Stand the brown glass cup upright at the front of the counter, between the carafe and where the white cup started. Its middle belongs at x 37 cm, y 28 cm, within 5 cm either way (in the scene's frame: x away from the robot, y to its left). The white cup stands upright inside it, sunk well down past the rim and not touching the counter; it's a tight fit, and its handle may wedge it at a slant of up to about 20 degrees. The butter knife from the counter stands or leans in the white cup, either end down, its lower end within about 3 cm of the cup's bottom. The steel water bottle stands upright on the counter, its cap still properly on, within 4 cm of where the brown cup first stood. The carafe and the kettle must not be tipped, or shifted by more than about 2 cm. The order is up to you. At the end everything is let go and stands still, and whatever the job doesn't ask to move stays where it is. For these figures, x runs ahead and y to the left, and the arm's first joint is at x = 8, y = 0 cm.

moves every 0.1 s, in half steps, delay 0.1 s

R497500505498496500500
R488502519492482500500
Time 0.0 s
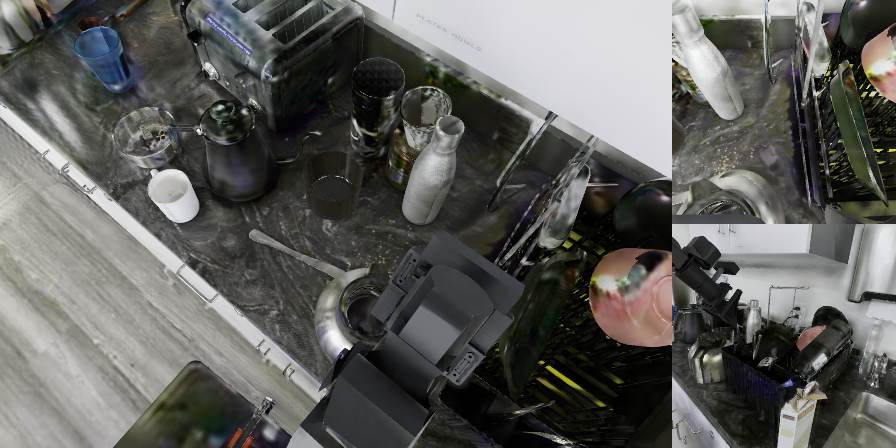C564 R532640286548564560578501437074

R474506544482460500500
R455518569471436501500
R436532592465414500500
R422538602465398499500
R409538607468386498500
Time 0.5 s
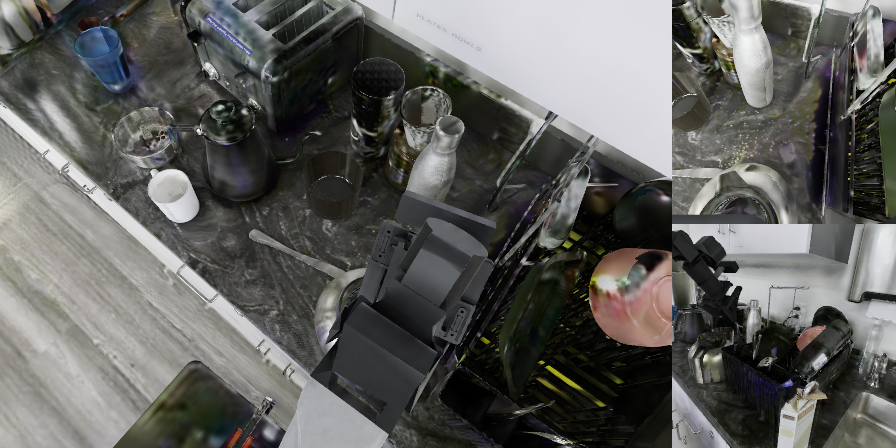C564 R525640297529573562593494464074

R401538605475380500500
R393540601482382500500
R393542593488388503500
R400540577493400504500
R416536560497418505500
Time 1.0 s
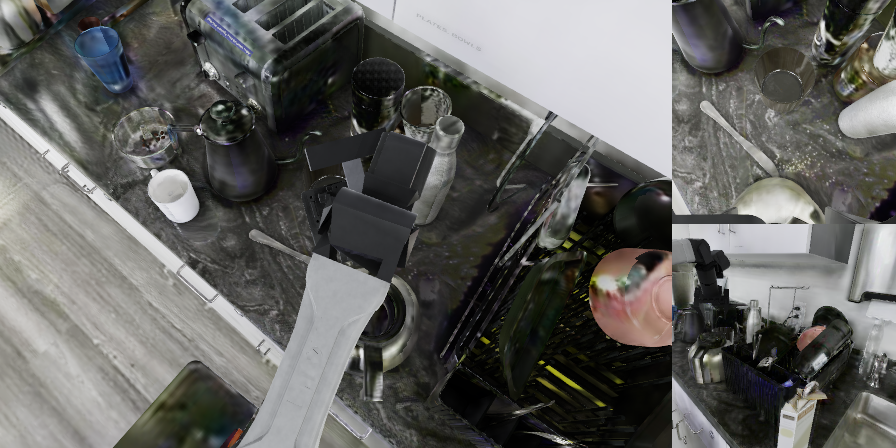C564 R506646316486583554594494533074

R440528542499442504500
R463520524501464504500
R478518512499480504500
R485518506497488505500
R486518503495492505500
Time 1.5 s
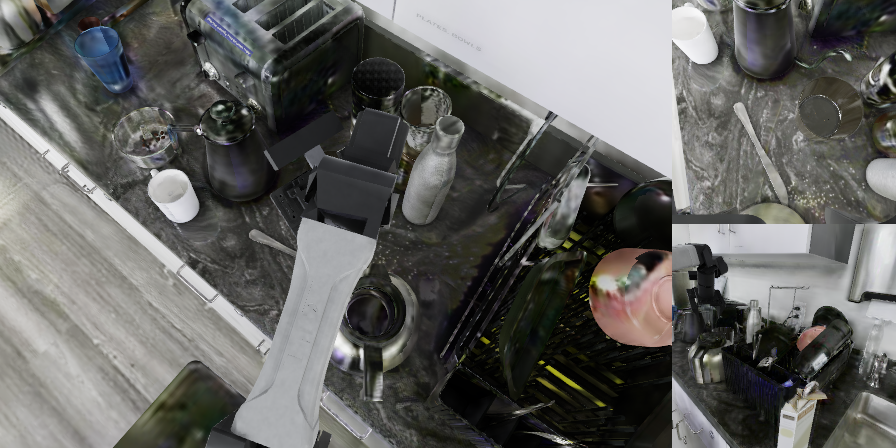C564 R498648321471582549581494558074

R486518503495494505500
R486518503495494505500
R488518503495494503500
R492518502495496503500
R496512499
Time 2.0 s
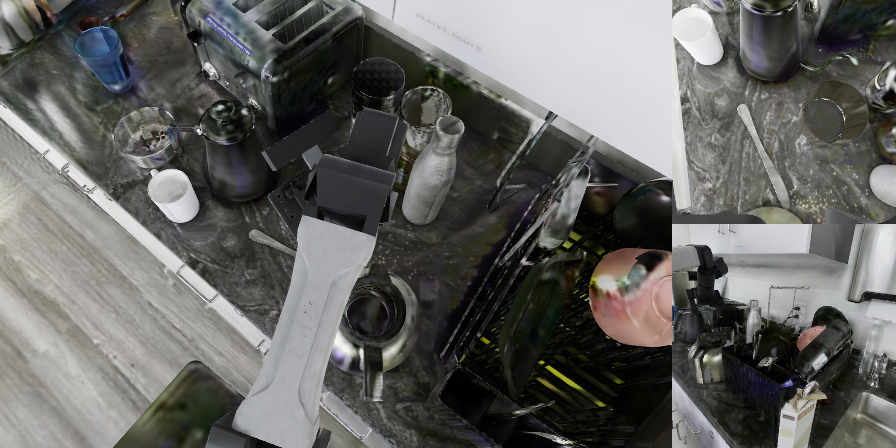C564 R497649322468582548580496560074

R498506499
R499504496
R500504498
R500504498
hold
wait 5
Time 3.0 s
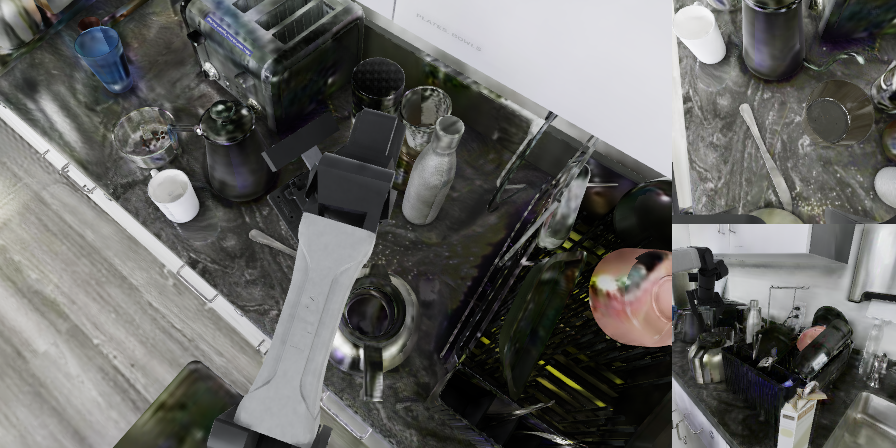C564 R496650322468582546579497561074

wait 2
R487526505498490499465
R474552513493480496465
R467564517492472494479
R467566525496468491500
R471574526496468491505
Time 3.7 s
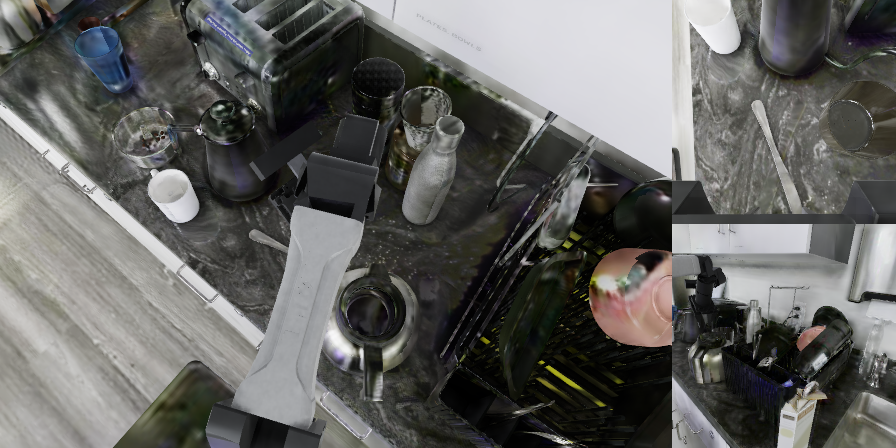C564 R491658323463585538573500569038

R475574525496468491500
R475574523495468489500
R475574525495466489500
R475572525495466489500
R481576523497470488500
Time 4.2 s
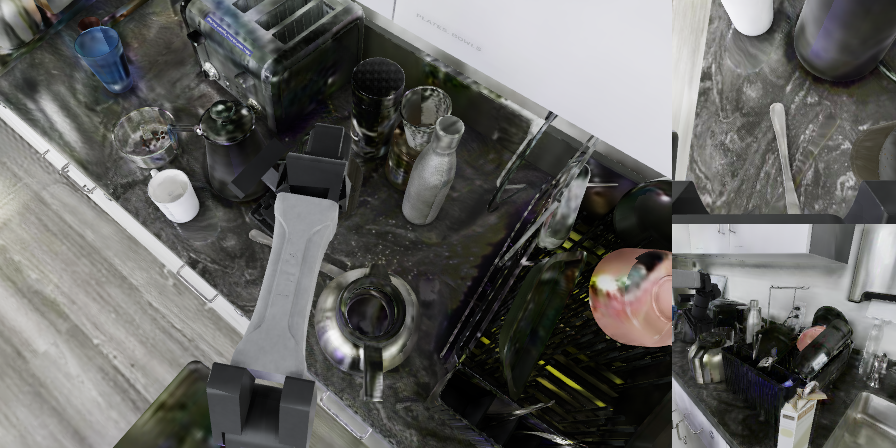C564 R482673326459588524556503583039

R489572521500476490500
R494564516498480490500
R501542512500486492500
R507536511502492493500
R509532510503496495500
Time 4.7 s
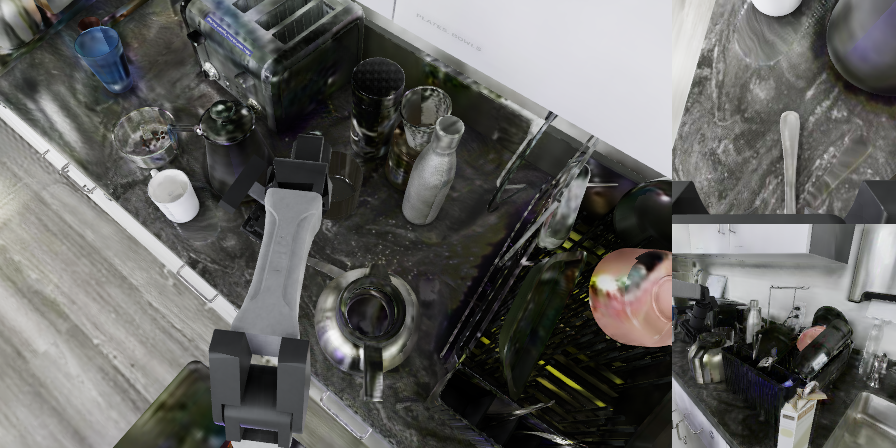C564 R478686328458589516544505590039

R510532508
R510528508
R510526506
R510524506
R510524506
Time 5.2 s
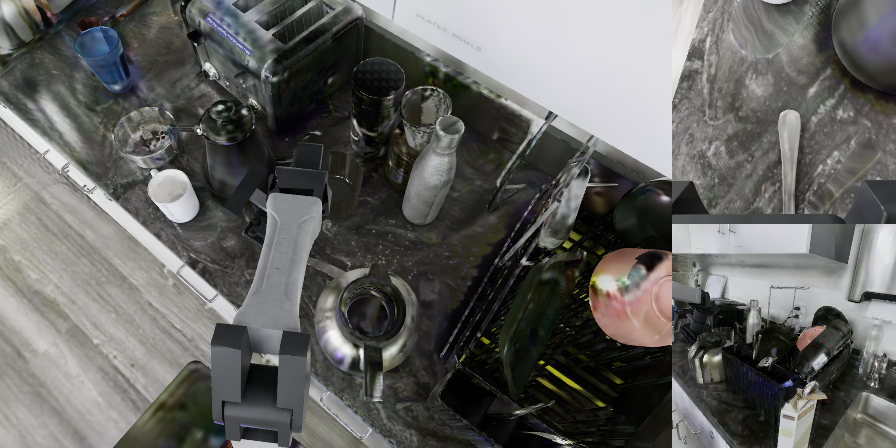C564 R478690328458589515543505590039

R512522505
R512524505
R512518505
R510516506
R512516505
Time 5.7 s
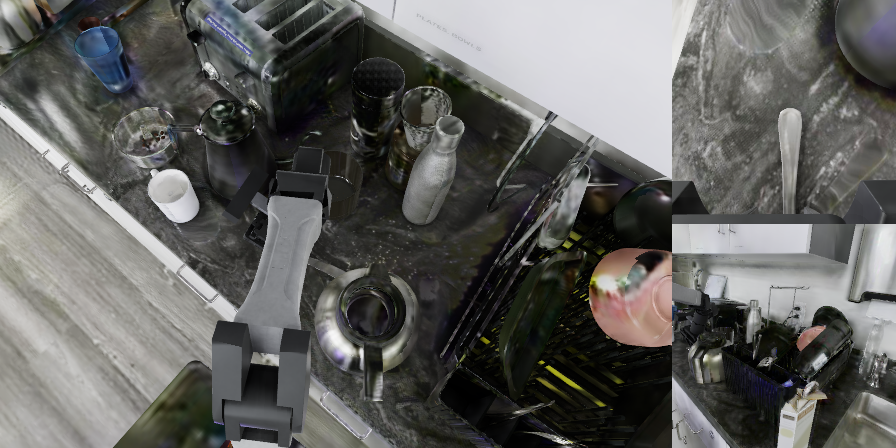C564 R478693328458589515543505590039

R512516505
R512516505
R512516505
R512516505
R510516506
R512516505
R512516505
R512516505
R512516505
R512516505
R510516506
R512516505503500495460
R512516505503500495460
R507514496498500499475
R504514491496500499488
R504514491496500499488
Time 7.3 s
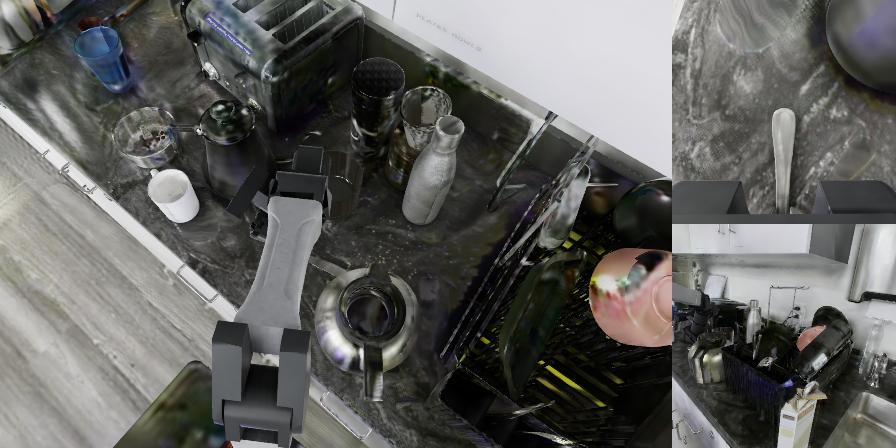C564 R479693330460590518543501590012

R504514491496500499488
R496506493496488499490
R486496495496476499490
R482488502498466499490
R480480517504462499490
R473448532514476505490
R467418541521492511490
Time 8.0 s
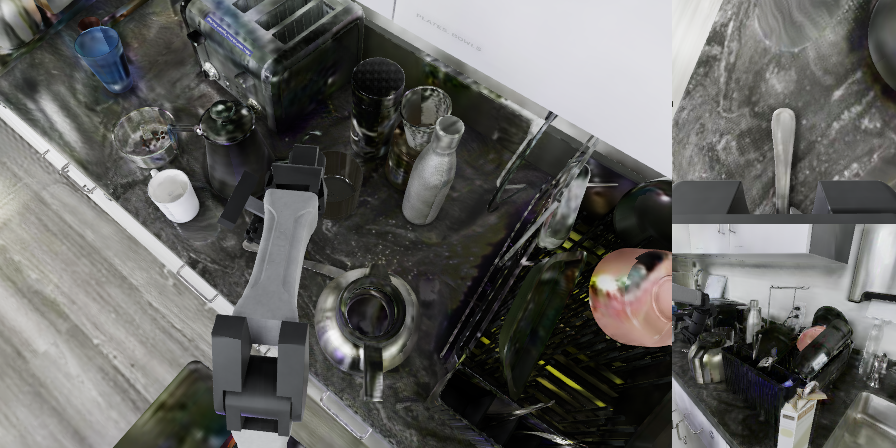C564 R476692327458590506529508595012

R454384555532510519490
R444366557535522526490
R435352551534530531490
R450368539531524525490
R448352540533526527490
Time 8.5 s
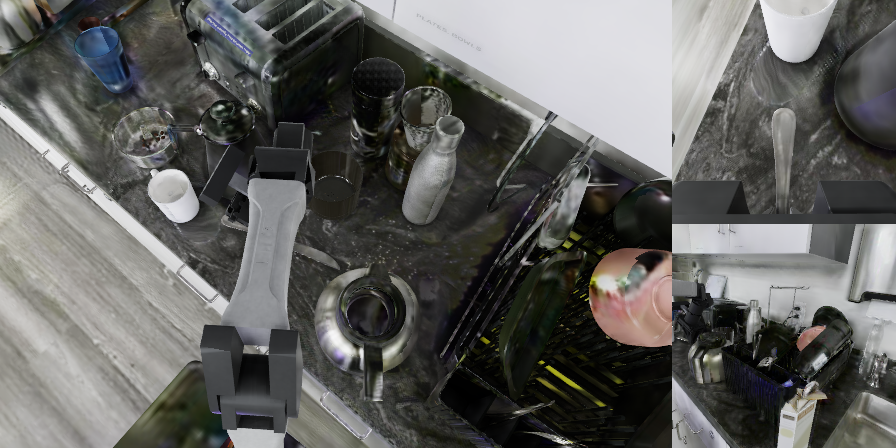C564 R468680333449584517535502594012

R444342541534530529490
R457368535531524523490
R450356529529526526490
R446344530532528529490
R459364525529522524490
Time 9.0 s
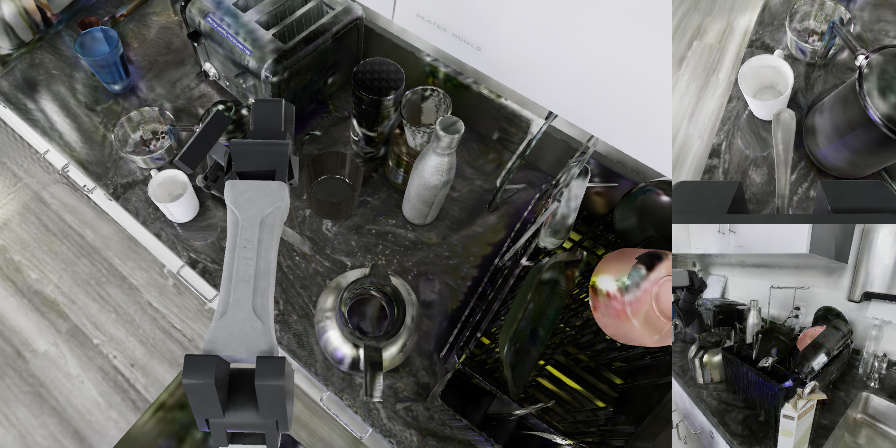C564 R459665340443574535549496587012

R453350518529524526490
R449338525532528529490
R460360520529524524490
R456350513527526526490
R452354522530530528490
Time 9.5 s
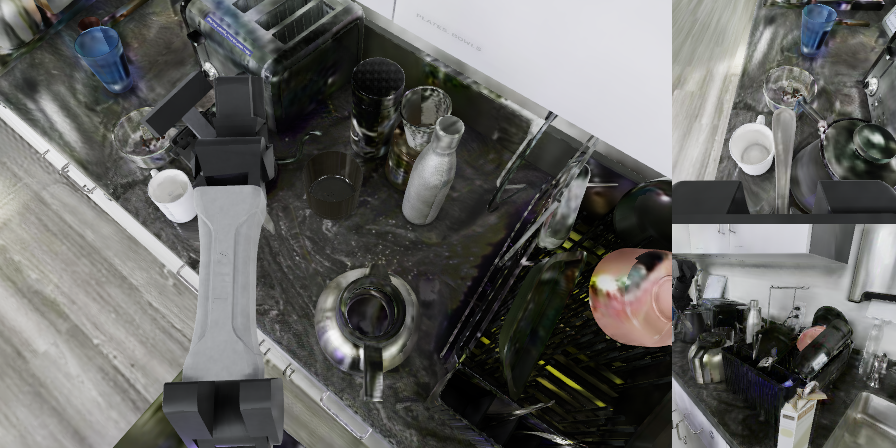C564 R450649346439561551561494579012

R443350535537536532490
R435372531533536533490
R435404522527538534490
R459440510515532527490
R465476517508532525490
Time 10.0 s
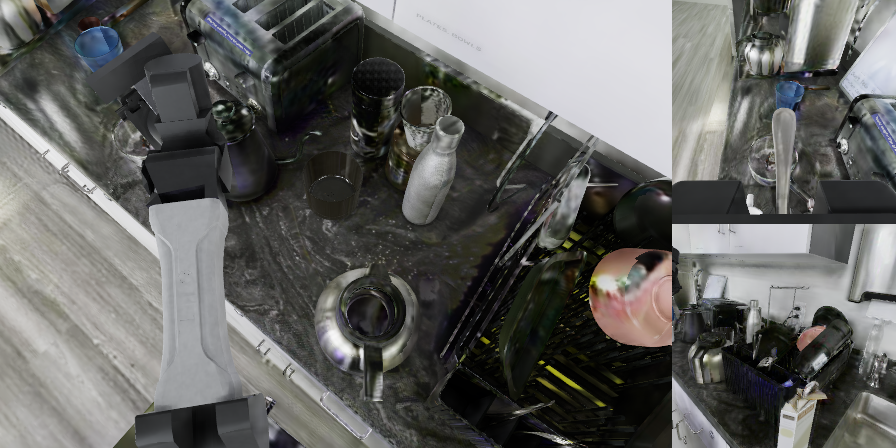C564 R435632355440536572574490567011

R469484526512532524490
R466478527516530525490
R480470511513522517490
R486464510512520516490
R491460515514520515490
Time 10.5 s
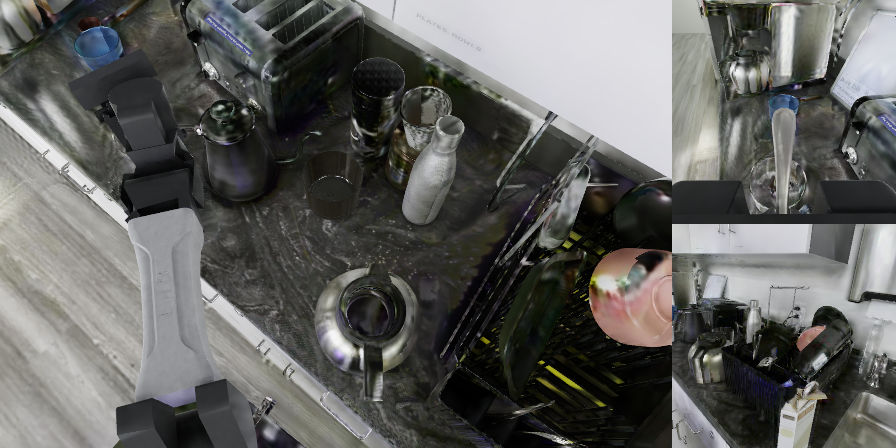C564 R426637361446527580582496556011

R489464515514520515490
R488474511512516514490
R490478511509514512490
R495480512509512510490
R495480514508512508490
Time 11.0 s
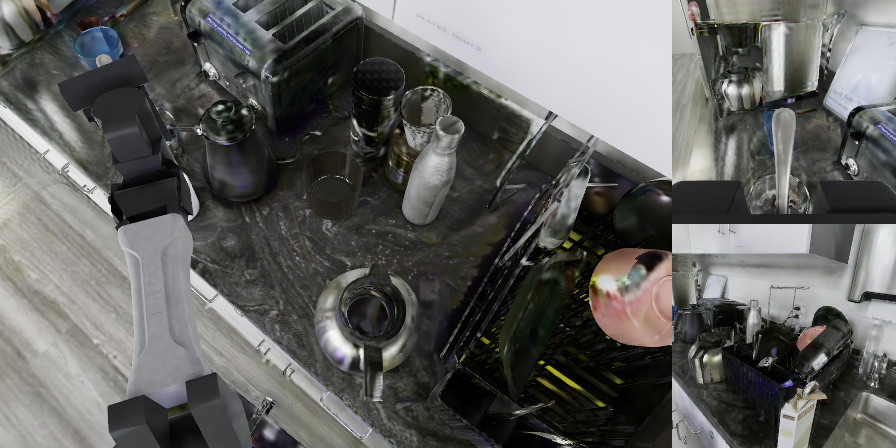C564 R422636363451518585586498550011

R495488514506512509490
R493492514506510509490
R493498514504510507490
R499498513503508505490
R502494510503506503490
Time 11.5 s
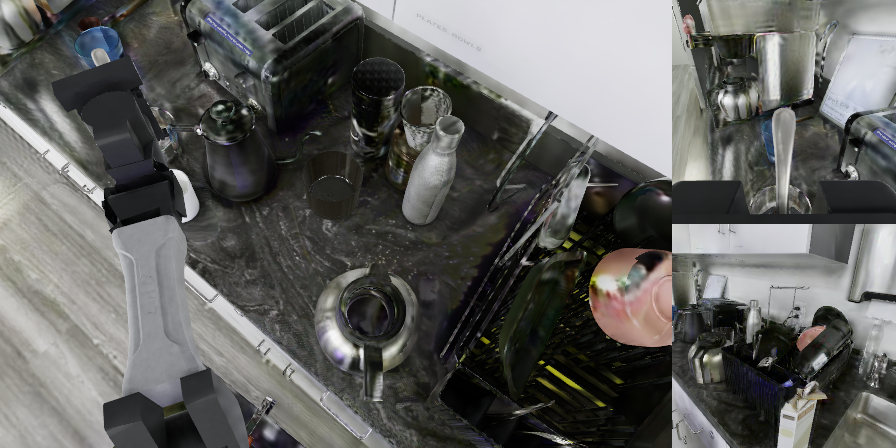C564 R420636364453514587588500547011

R504490507503506503490
R504486507505506503490
R504486507505504503490
R503488505503504503490
R501490504
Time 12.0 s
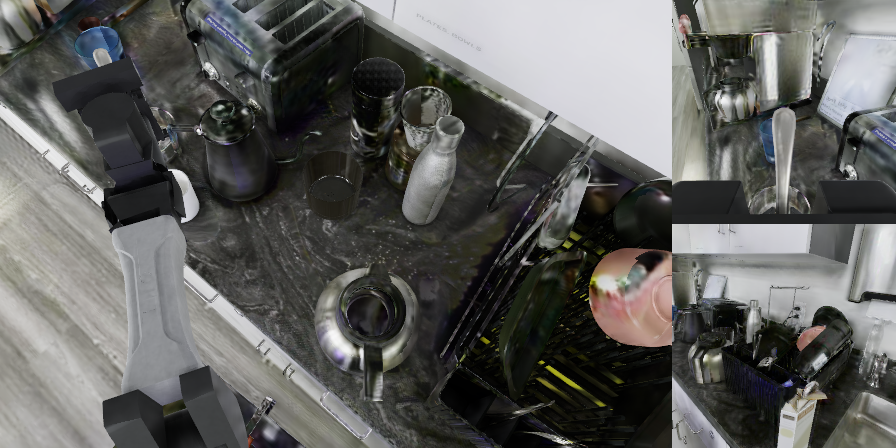C564 R420636365455514588589500546011

R501490504
R501490504
R500490502
R500488502
R498486500
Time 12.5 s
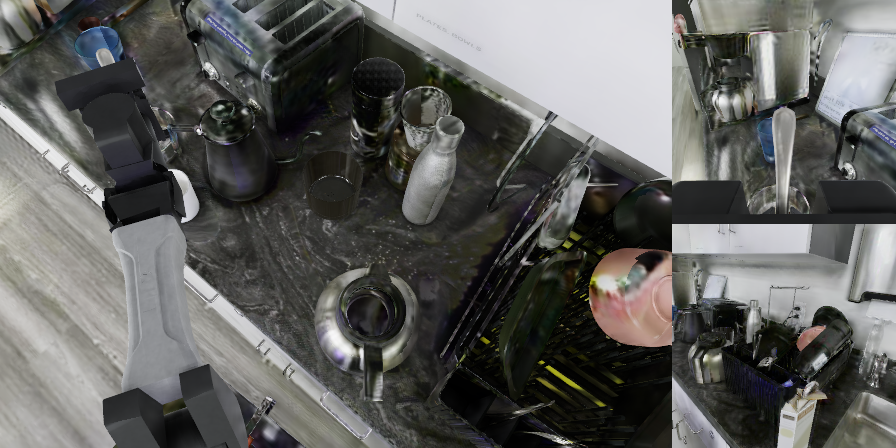C564 R420636365456514589590501545011

R500486500
R500486500
R500488500
R500488500
R500492500
R500494500
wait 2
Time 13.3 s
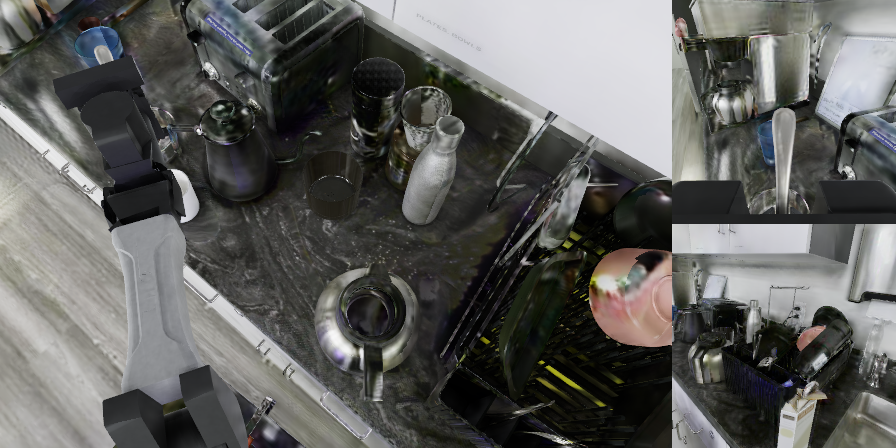C564 R420635365456513589590501545011

R500528500
R500556500
R502596493
R507630486486500495490
R509622479488500495490
R509606477491500496490
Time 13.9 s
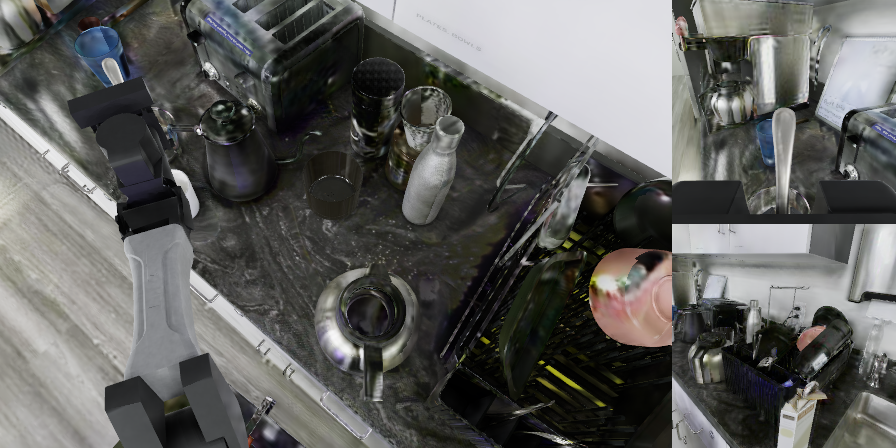C564 R420644366456508589590500545011

R511598477491500496490
R513592476491500496490
R511580479491500496490
R512574481491500496490
R511558485493500496490
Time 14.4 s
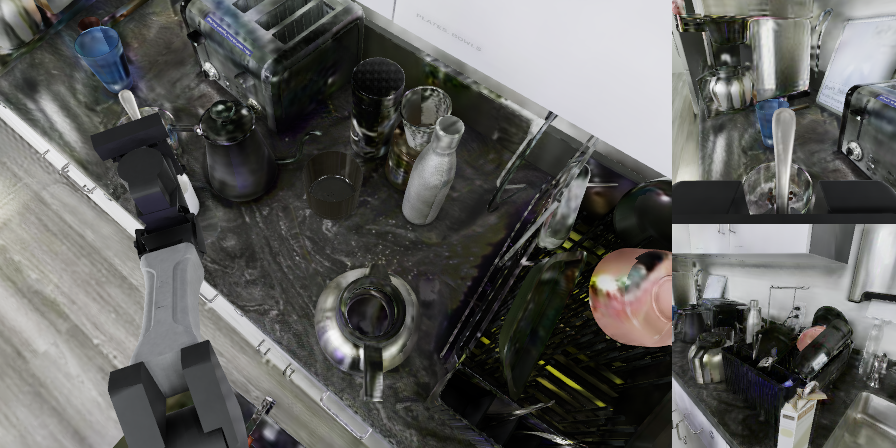C564 R421656364456508589590500545011

R509548487491500496490
R509544487491502496490
R510540489491502496490
R510542489491500496518
R508540490491500496518
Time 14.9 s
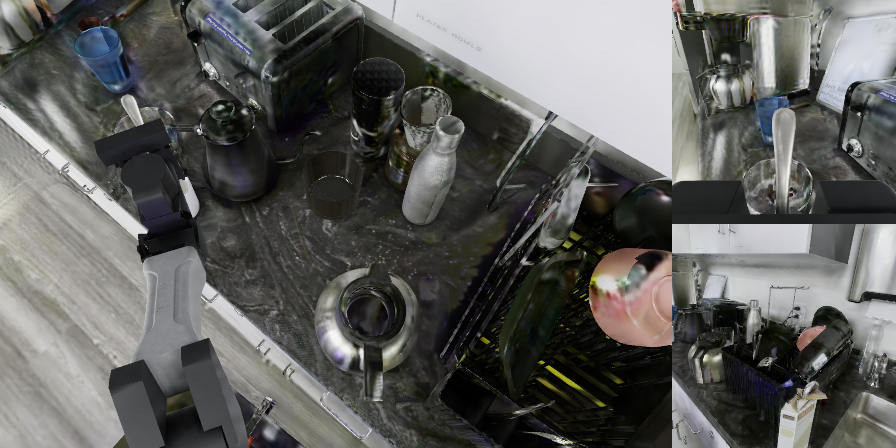C564 R421658363456509589590500545012

R506532490493500498517
R507520494
R505510497
R504502501
R502498501
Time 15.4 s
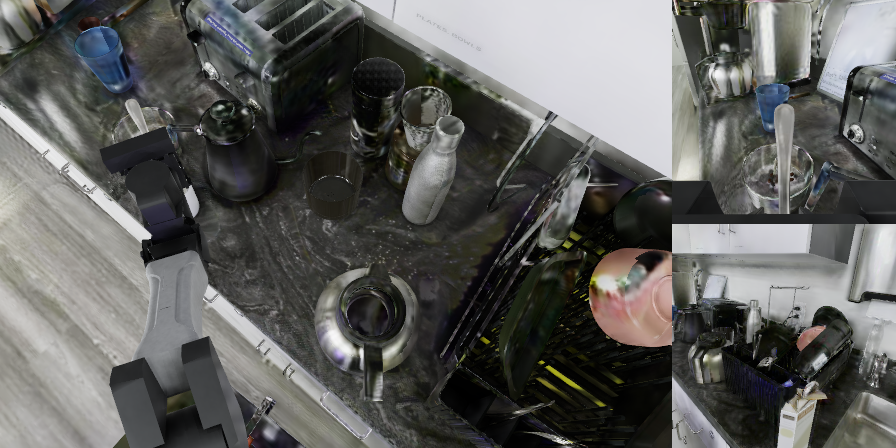C564 R422663361456512589590501545029

R513492486
R524484473
R533470451500502500500
R542438438
R540422445507502502500
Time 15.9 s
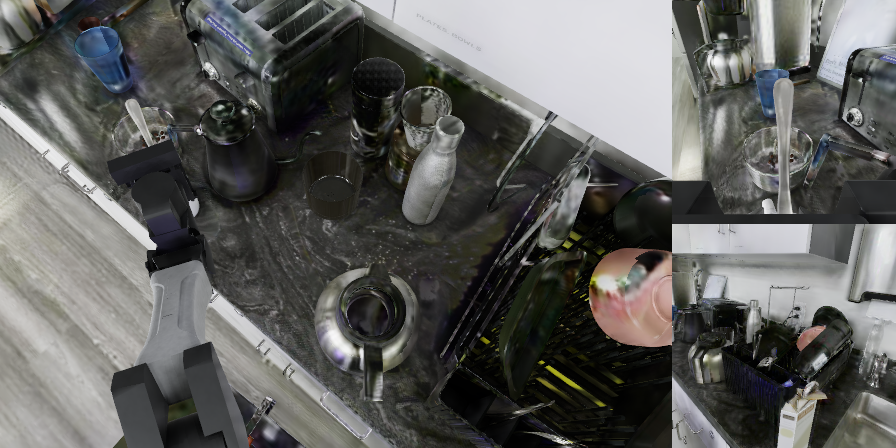C564 R424667356456517588590501544029

R553430458500506500500
R568450467489510499500
R567468473487510497500
R573466480485512498500
R576460481483514498500
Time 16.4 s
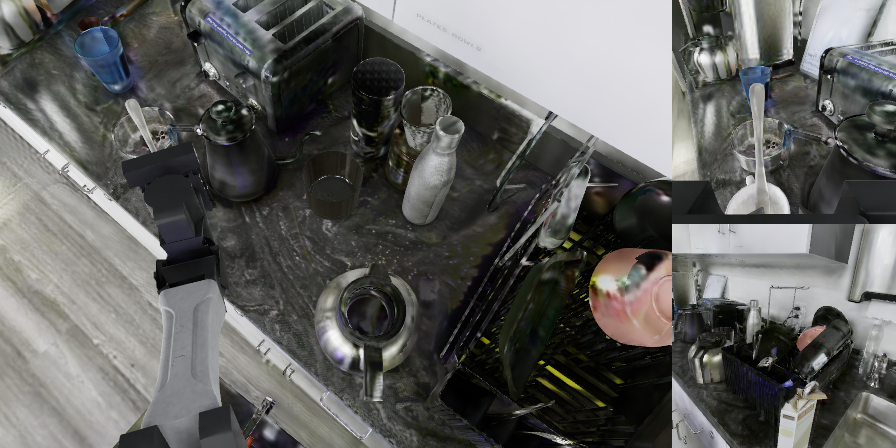C564 R436661348463525589593502538029

R571448488489514499500
R573426496496514499500
R578420497495516497500
R572424499495514497500
R576432498495516497506
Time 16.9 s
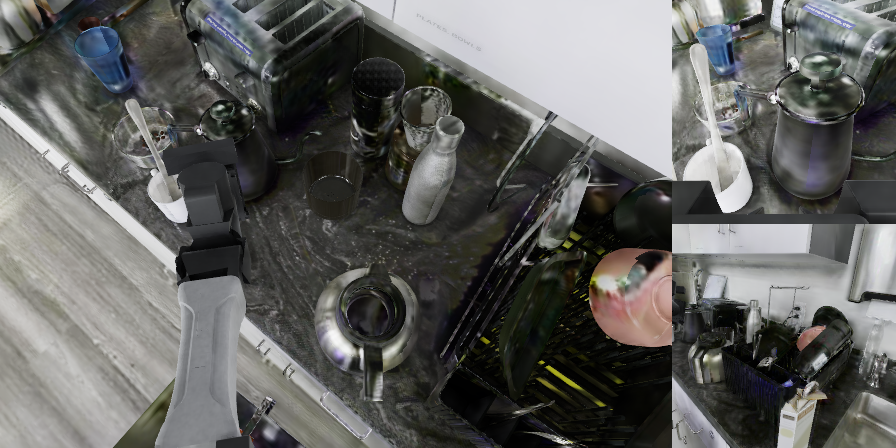C564 R452664344474546585596505526029

R579442495493516496506
R575448496493514496500
R580454499492514494500
R579464501492514492500
R575478502490514492500
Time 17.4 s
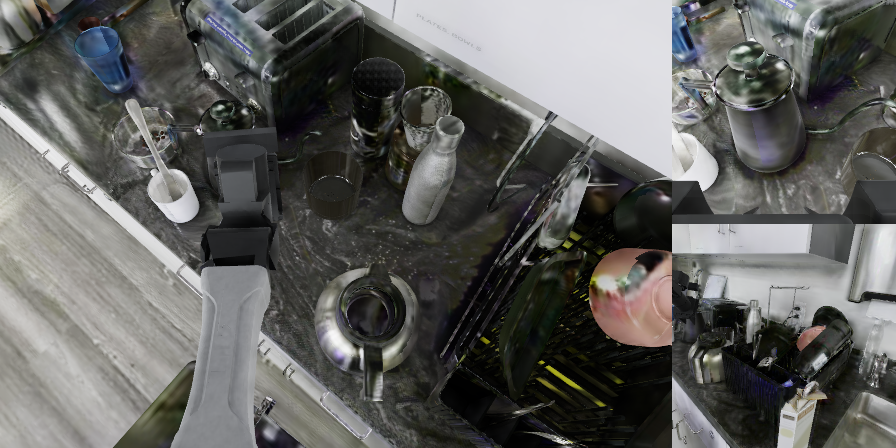C564 R468660341485558580599506514036

R553488507492510494500
R545492507492508494500
R540490504494506493500
R541486506494506493500
R541484506497506495500
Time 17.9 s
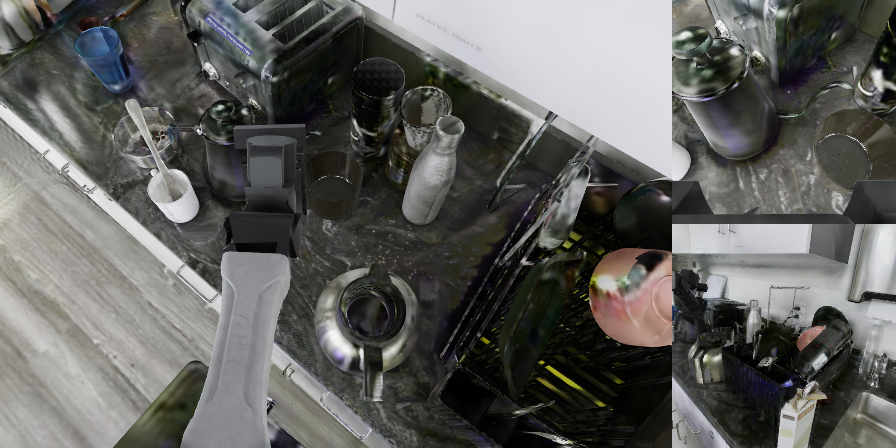C564 R477661340491566575600505507036

R535484508499506494500
R531484507499506494500
R527484508499504494500
R527484508499504496500
R529486507499504496500
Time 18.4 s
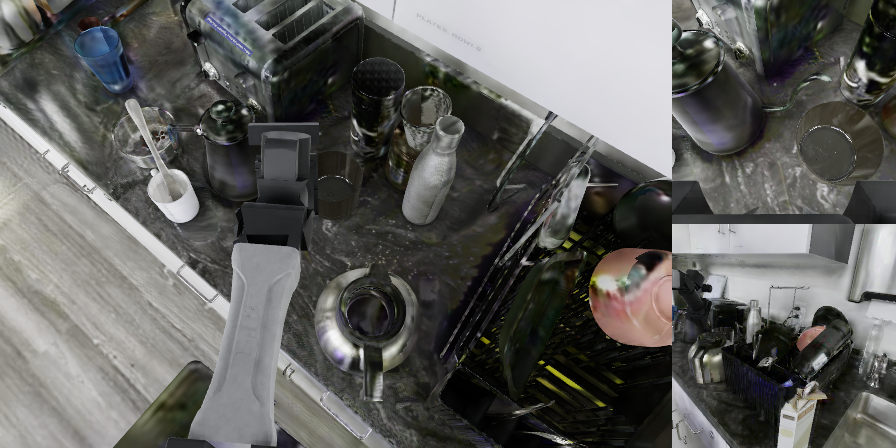C564 R482662339495569572600503504036

R525484508499504496500
R518484508
R513482509
R511482510
R510482508
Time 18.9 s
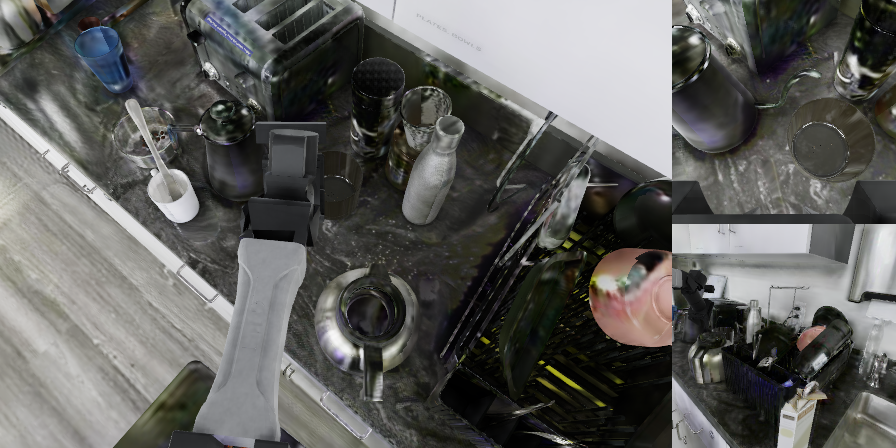C564 R484662339496571571600503503036

R510482508
R510486506
R507492504
hold
hold
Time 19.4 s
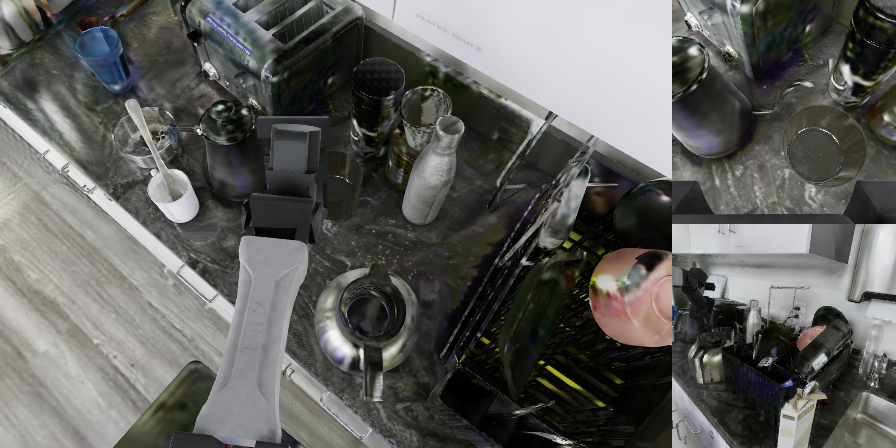C564 R485660340497570572600502502036

hold
hold
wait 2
R496512526
R495528553
R494536559
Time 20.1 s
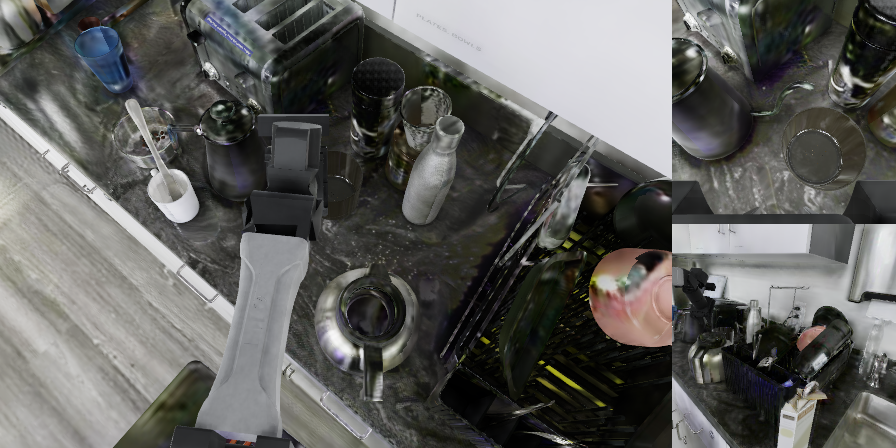C564 R486661342498570572600501502036

R495544563
R495538563
R494524557
R491526546
R489524538
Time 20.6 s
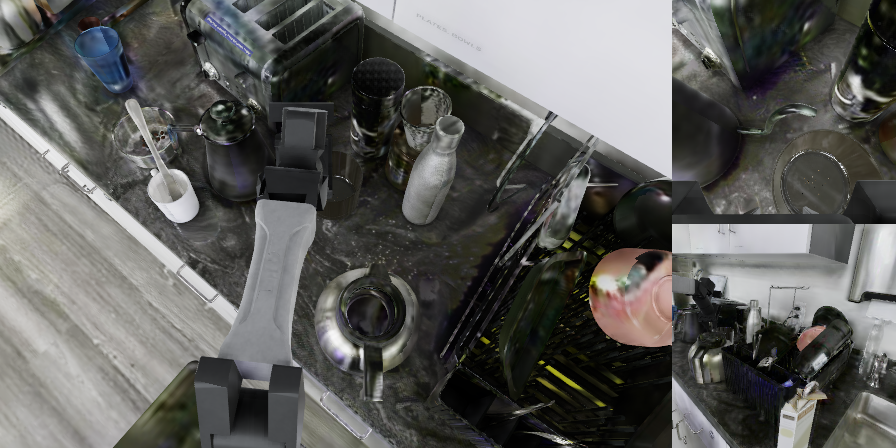C564 R488670354498571570600501501036

R488524534
R486520526
R484518520
R484514518
R484514516
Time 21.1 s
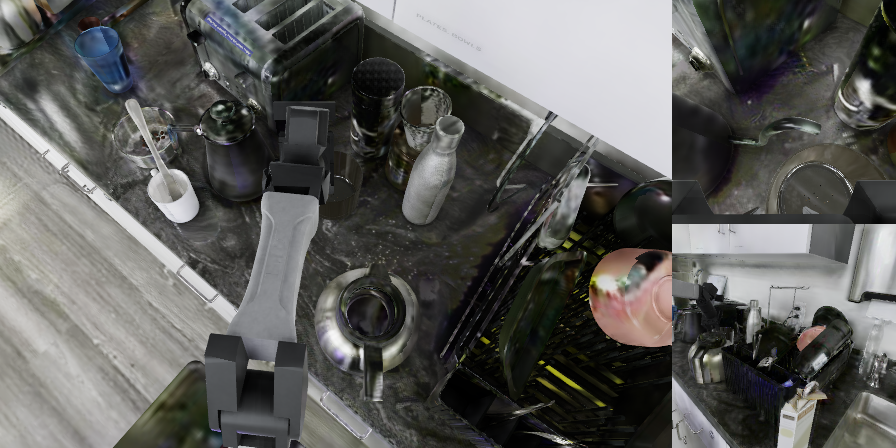C564 R488675358499571570600501501036

R483516515
R481518515
R481520513
R480518511
R482512509
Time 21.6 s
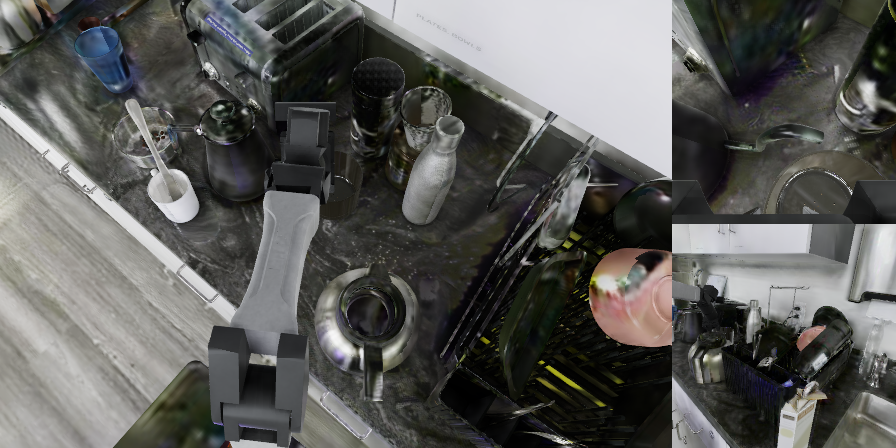C564 R488678360499570571600500501036

R481508507
R481506505
R481506505
R481506505
R482508502
R488510501
